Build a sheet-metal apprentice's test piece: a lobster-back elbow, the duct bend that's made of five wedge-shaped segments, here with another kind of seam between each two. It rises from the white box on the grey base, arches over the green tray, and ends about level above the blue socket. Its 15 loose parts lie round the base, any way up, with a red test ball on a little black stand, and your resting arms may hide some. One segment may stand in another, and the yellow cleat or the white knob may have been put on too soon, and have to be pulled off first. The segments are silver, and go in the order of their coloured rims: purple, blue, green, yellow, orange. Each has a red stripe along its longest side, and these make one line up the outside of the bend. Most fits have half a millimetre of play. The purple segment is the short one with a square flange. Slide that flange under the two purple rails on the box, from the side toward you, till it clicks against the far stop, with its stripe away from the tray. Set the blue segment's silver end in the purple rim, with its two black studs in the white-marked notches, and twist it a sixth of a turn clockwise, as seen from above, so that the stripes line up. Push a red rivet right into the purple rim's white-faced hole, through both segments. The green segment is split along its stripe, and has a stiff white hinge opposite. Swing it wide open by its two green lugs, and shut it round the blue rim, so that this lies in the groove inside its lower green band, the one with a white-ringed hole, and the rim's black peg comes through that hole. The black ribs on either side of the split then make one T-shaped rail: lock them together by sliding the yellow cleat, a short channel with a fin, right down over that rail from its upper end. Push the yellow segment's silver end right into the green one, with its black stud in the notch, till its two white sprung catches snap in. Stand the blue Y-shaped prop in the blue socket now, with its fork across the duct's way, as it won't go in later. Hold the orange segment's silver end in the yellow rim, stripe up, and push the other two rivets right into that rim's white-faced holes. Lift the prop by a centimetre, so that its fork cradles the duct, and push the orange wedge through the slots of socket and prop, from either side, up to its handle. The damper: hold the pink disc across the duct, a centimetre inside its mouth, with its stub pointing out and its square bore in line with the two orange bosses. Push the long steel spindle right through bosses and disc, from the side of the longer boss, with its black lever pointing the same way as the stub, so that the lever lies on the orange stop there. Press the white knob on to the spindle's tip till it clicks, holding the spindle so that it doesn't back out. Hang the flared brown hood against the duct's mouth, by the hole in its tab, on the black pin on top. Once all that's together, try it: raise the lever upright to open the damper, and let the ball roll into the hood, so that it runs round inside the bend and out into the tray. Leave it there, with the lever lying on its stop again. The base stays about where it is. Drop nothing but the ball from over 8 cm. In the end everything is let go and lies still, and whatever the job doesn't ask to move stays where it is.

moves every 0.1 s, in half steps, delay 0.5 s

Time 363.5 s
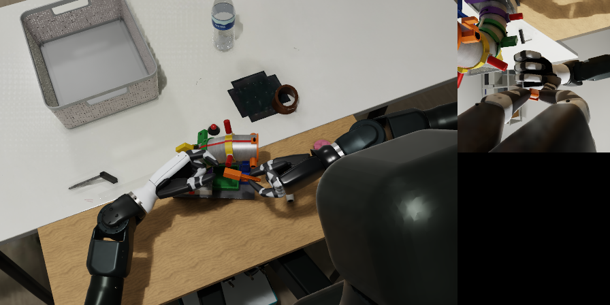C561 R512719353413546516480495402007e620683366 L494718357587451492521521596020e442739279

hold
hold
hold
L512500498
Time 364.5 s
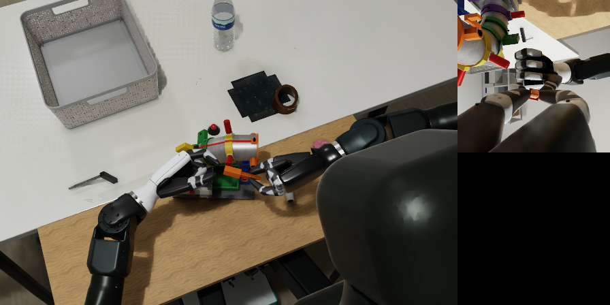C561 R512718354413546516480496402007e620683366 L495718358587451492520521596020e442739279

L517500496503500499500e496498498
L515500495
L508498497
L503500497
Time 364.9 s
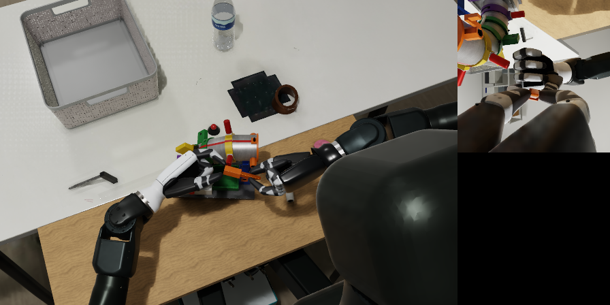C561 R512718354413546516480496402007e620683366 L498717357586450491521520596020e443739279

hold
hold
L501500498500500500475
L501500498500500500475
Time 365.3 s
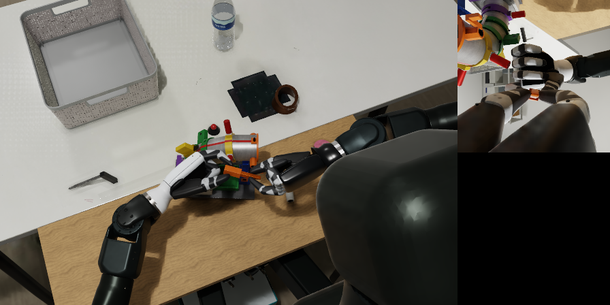C561 R512718354413546516479496402007e620683366 L501718357586450491522519596020e444740279

L500500500500500500492
L500500500500500500493
L500500500500500500493
hold
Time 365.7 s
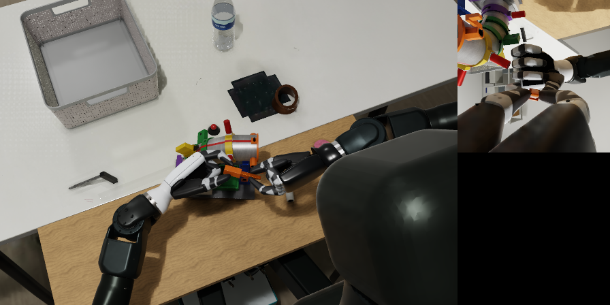C561 R512718354413546517479496402007e620683366 L502718357586450491522519596017e444740279

hold
hold
hold
R500500500500500500522
R500500500500500500522
R500500500500500500511
R500500500500500500505
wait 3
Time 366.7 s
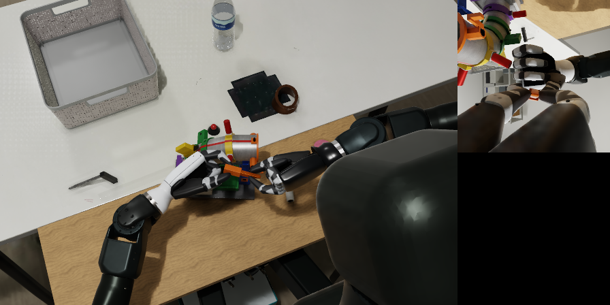C561 R512718355413546517479496402014e620683366 L502717357586449491522519596013e444740279

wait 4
R500500500500500500509 L489502500505496515493
R500500500500500500509 L478502502507492531493
R522520498498502499507 L471502501509492536493
R545538497496502500505 L473500502512492535493
R546540497492504499505 L484500502507494525493
R543526511479510498505 L487506501508496527493e467464497
R538502518469514502500 L487512501512494535493e465458496
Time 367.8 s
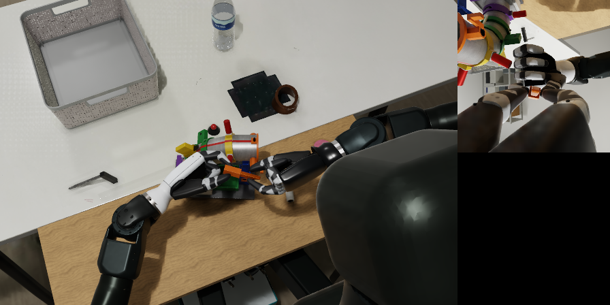C561 R512718355413546517479496402019e621683365 L500719356590457492518520596013e441738279

R539496527464518505500 L482514501515494538493
R536496532464518505500 L483512499515494537493
R532500533462518502500 L485516500517496537493
R528502531462518502500e532522481 L486516498517496537493
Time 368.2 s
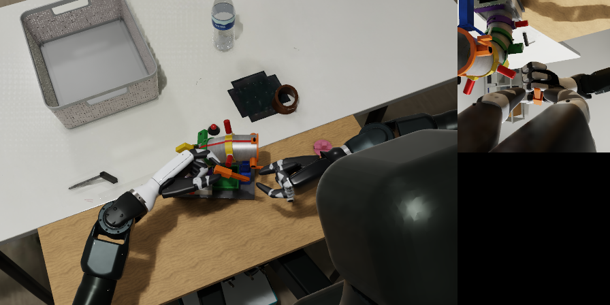C561 R517722354412545517478493403019e626685363 L497719357596474494511517598013e436733277

R525504528464516503500e527526481 L485516500518496535493
R525514523461516501500 L487514499518498535493
R524520521461516501500 L487516499520498536493e480468496
R520512519462516502500 L487514499520500534493
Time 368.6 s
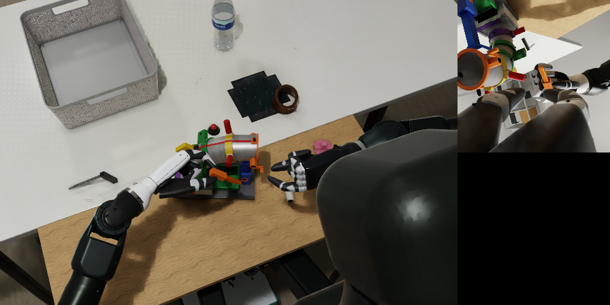C561 R523721357413547513470468410020e632686360 L494723357600500497503509600013e430726277

R518512520462514502500 L488516497520502534493
R518510520462514502500 L490514498520502534493
R516512519462514502500 L493512497521502533493
R515514517462512502500 L493512497523502533493
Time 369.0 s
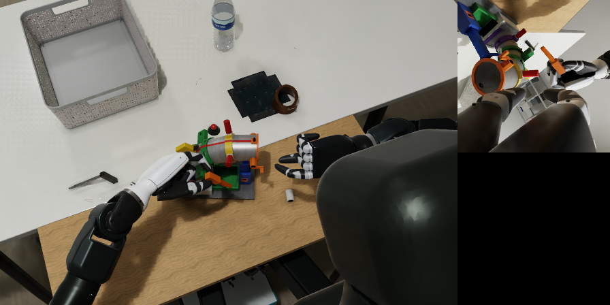C561 R527720362412547510462446425020e636689357 L492727357597525501500497600013e427722275

R513516516461512501500 L493514497523504533493
R511516515460512503500e508524490 L493514495522506531493
R509514515462512504500e508526490 L495514496522506531493
R510520513460512503500 L498514495522508531493
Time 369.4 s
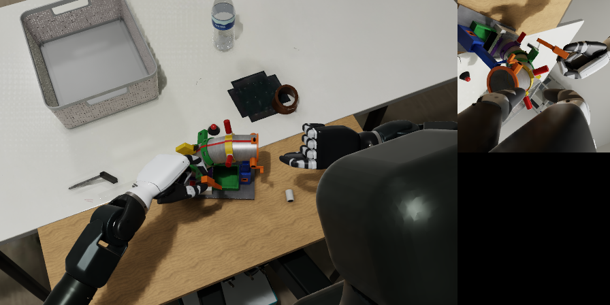C561 R530722367412547506457426448020e638691355 L489731357586550507503482598013e424718274

R509524510460512503500 L500514494523508529493
R504520510462510504500 L500512496525508530493
R503520510462510504500 L502514494523510529493
R500520511461510506500 L505516493523512529493e503512493
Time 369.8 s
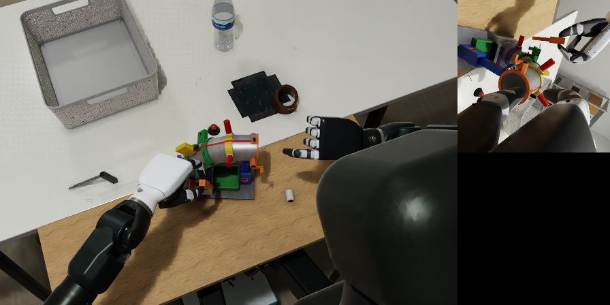C561 R532723371411546501456414473020e640694354 L487735357573567514511468594013e423716273

R499522508461510506500 L506516492523512529493e506516492
R499522508461508506500 L508518490521512528493
R498522506461508506500 L510518491521514528493
R497522507460510507500 L512518492522516526493
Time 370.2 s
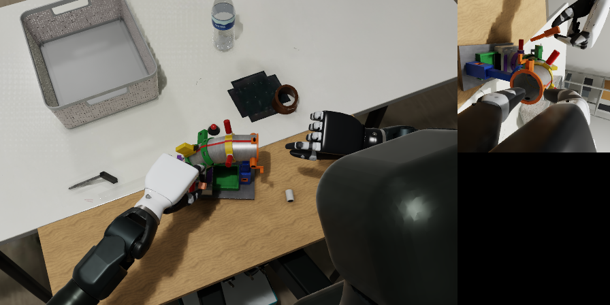C561 R533726373410543497457410501020e640697353 L486737357558578524524456586013e423716272

R495524507460508507500 L514520493522516526493
R496526505460508507500 L515520491522516526493
R493526506460508507500 L517520490522516526493
R492526503460508507500 L519522491519516527493
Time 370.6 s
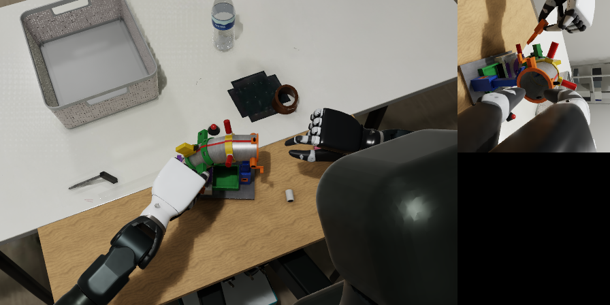C561 R533729376408537492462412528020e639700353 L486740356541585534541450576013e423717271

R491528505461508510500 L521522491519518527493
R490528503461508510500 L523520492520520525493
R488530502461508510500 L520522493520518525493
R487530499461506512500 L520526493520518525493e510518497
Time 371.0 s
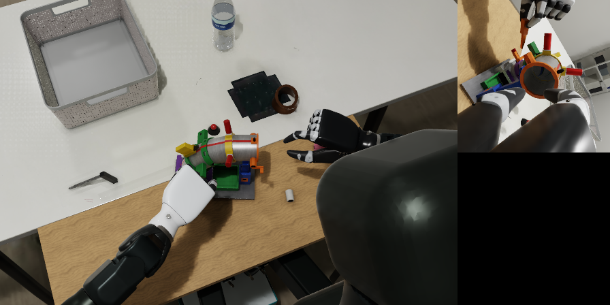C561 R533732378405530490469419550020e638704353 L487743355530585543557448564013e423718271

R485532500461508512500 L523528492520520525493
R483534499461508512500 L525530493518520525493
R480534496462508513500e483554484 L525530493517520527493
R477536497462508515500e482560480 L525530493519520527493
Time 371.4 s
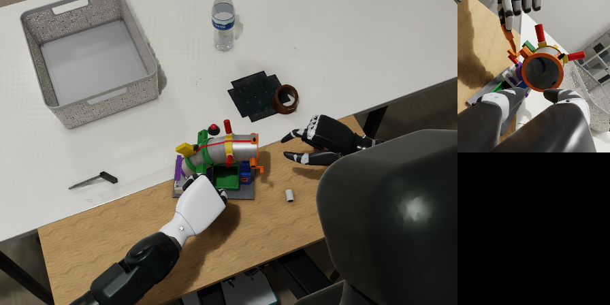C561 R531737380403520490479436574020e636709352 L491747354517582555575453546013e424720271

R476542495460510514500 L528532494519520527493
R472548489460508514500 L529534497517520527493
R455546488469506513500 L531536498517520527493
R444544490476506512500 L531536498516520524493
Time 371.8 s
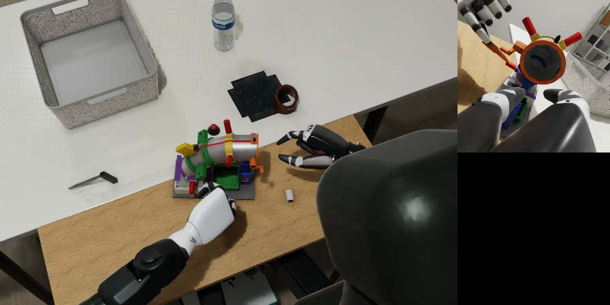C561 R529741381401511492487453587020e634715351 L494751354510577563587462531013e426722272

R454528490485502509500e461556480 L522522498509514515493
R475512492491500505500e482538480 L525524502511514515493
R493508495 L528526505517516522493
R502510496 L524526504511512515493
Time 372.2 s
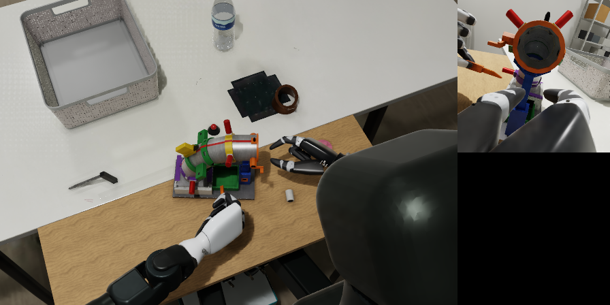C561 R525748382400501497497475597020e629725348 L499757353505569573596478515013e428724274

R501504498 L520518508505508509493
L516514513504506506493
Re501514487 L518512514502506505493
Re502516486 L517510511503504503493
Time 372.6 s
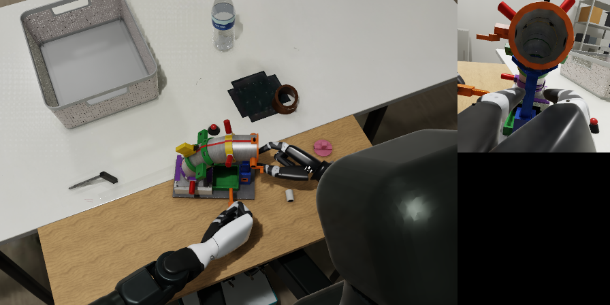C561 R518752381400495499500484599020e623733346 L503764353503561580600493501013e431727277

R502504496 L513508512503504503493
R499506493 L511510509503504503493
L511508511503504503493
L511508509503504503493
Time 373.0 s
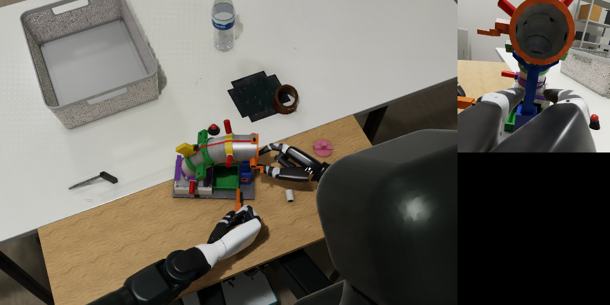C561 R518752381400496499500484599020e624733346 L506767354503559581600498498013e433728279

L510504508
Re500512489 L507500505
Re499510491 L504498502
hold
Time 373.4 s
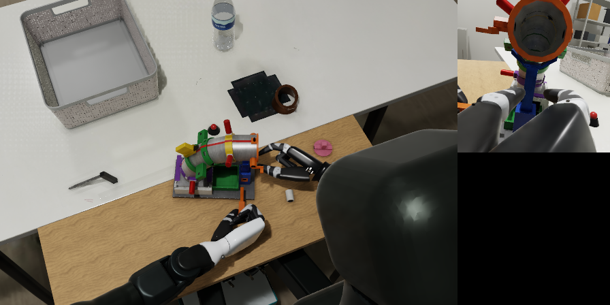C561 R519753381400496500500485599020e624735344 L508770356503558581600501495013e435729282

hold
hold
hold
hold
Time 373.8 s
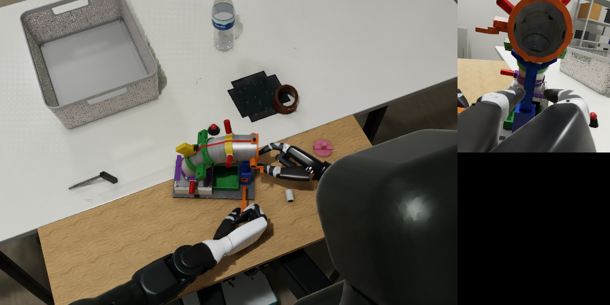C561 R519753381400496500500484599020e624735343 L509770357504557582600502495013e436730283

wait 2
R493502501
R487504499
R484502498
R484502498
R485504500
R483504499e484516491
